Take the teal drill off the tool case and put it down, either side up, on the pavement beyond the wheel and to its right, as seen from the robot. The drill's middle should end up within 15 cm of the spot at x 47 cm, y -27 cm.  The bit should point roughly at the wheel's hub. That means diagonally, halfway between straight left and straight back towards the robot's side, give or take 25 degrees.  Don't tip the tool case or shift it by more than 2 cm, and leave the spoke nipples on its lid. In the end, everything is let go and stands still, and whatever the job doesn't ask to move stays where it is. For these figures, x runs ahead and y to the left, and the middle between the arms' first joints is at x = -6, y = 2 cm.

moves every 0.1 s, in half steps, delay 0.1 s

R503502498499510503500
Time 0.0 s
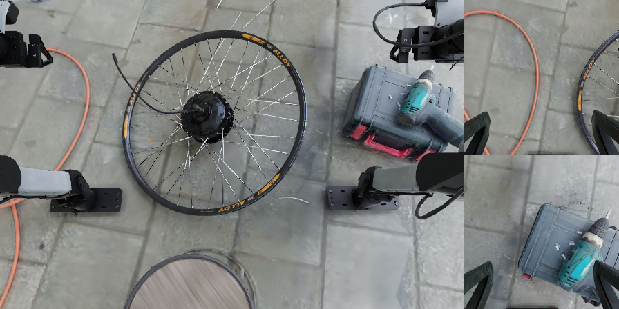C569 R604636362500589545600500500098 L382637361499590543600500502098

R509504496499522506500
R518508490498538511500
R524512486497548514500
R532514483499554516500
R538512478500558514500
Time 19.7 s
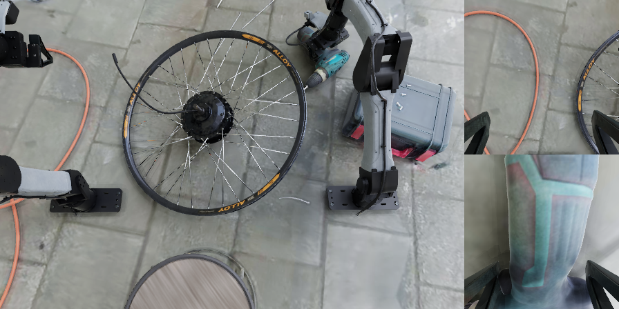C569 R578705421499600509582496557083 L382637361499590543600500502098

R499486484503500501515
R499446484506500501508
R499416491507500500500
R501404480504500499500
R503406462500500500500
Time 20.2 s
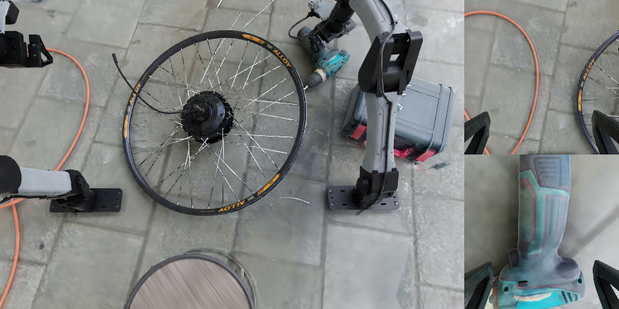C569 R578691422498598517582492557098 L382637361499590543600500502098

R506428438489500498500
R507444432484500499500
R505482451483500497500
R502516464482500498500
R500538478483500497500
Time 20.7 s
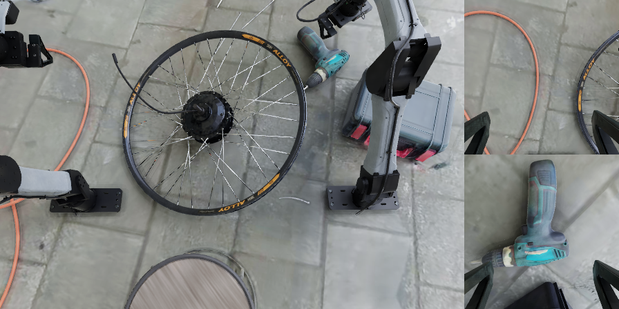C569 R578671415497598521582490556098 L382637361499590543600500502098

R500542486484500499500
R499542488486500497500
R499542488486500497500
R499542488486500497500
R499540488486500497500
R499542488486500497500
R499540491487500499500
R500538493489500498500
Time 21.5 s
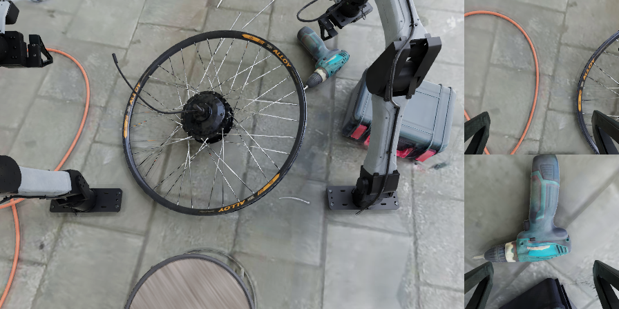C569 R578671414497598519582491556098 L382637361499590543600500502098

R500536493489500498500
R500536493489500498500
R499536496489500498500
R498536494489500498500
R499536496489500498500
R499534496490500500500
R499534496492500498500
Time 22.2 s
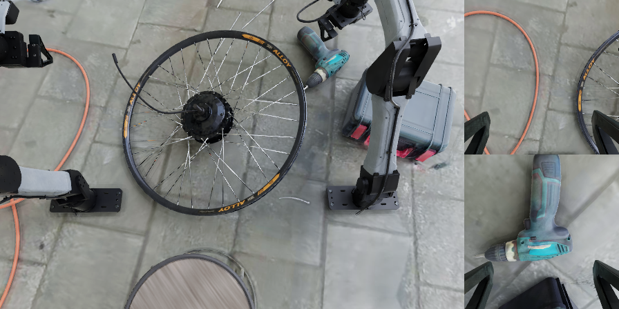C569 R579672414498598518582491557098 L382637361499590543600500502098

R501534497492500498500
R499534498492500498500
R498528501494500499500
R498528501494500499500
R498528501494500499500
R498528501494500499500
R498528501494500499500
R500526500494500499500
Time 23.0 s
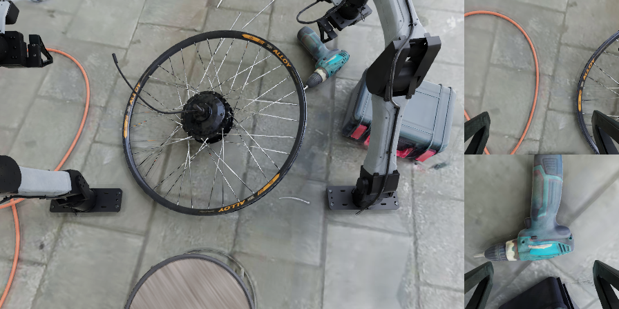C569 R579673413498599517582492557098 L382637361499590543600500502098

R500520500
R500516500
R498514501
R500516500
R501514502
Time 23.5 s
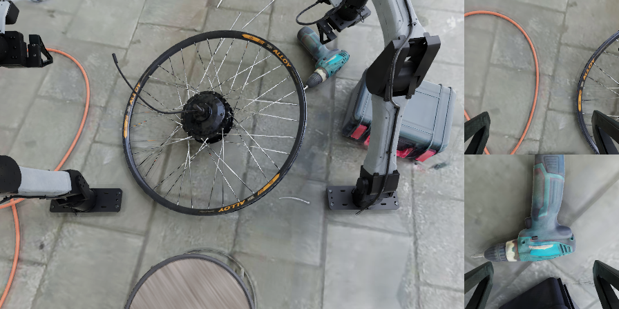C569 R578674413498599516582492557098 L382637361499590543600500502098

R501514502
R501514502
R501514502
R501514502
R501514502
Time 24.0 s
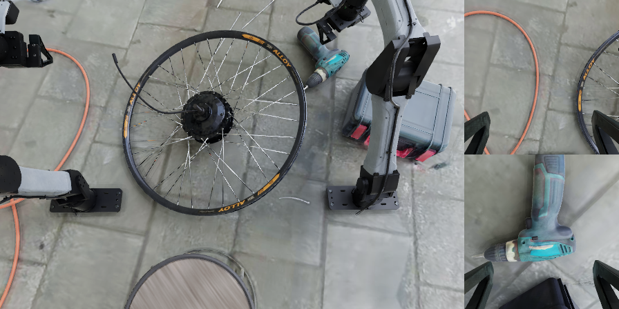C569 R578674413498599516582492557098 L382637361499590543600500502098

R501514502
R501514502
R500514500
R500512500
R501512502
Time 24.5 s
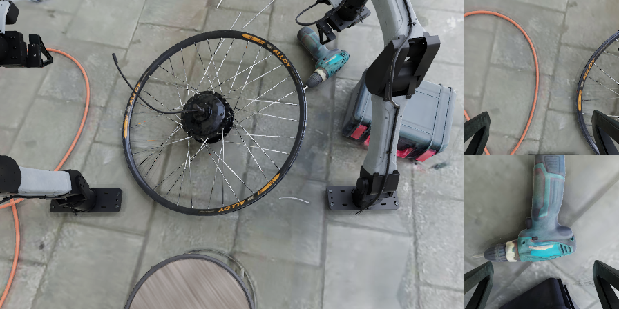C569 R578674413498599516582493557098 L382637361499590543600500502098

R501512502
R500512500
R500510500
R500510500
R501510502
R500510500
R500510500
done
